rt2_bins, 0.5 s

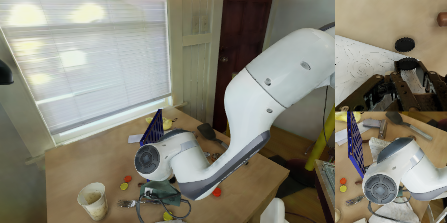R 667 89 44, 13 -59 -80, 98 18 3, 30. Camera 429 522 601, 42 -78 -47, -89 -45 -7

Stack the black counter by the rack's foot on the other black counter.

0 128 128 128 128 129 127 254
